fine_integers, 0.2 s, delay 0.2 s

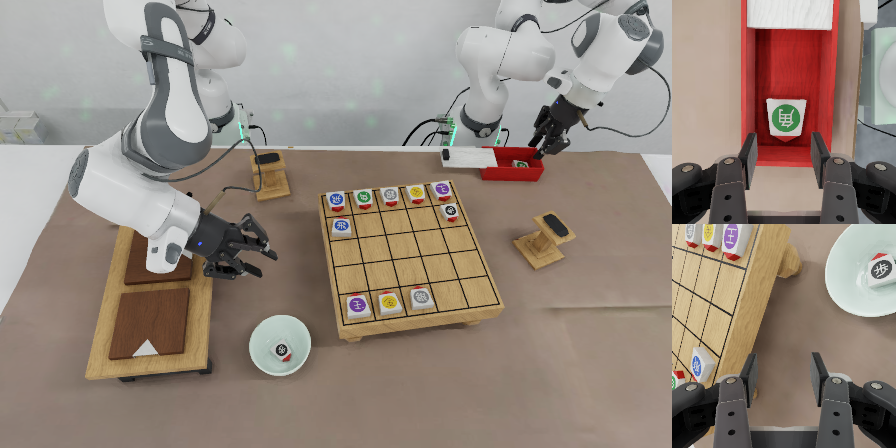R 631 -177 165, 0 68 -73, 44 -66 -62, 44. L 231 482 82, 1 -19 -98, -100 -1 -1, 44. Camera 1052 -54 873, -59 1 -81, 0 100 2
63085,-17736,16532,-23383,-5379,-2080,4388,23107,48195,8171,21318,-21164,2125,4360

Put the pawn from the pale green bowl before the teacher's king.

69181,-16127,12402,-26084,-7945,-2107,4348,22714,47717,9210,21089,-21052,2211,4428
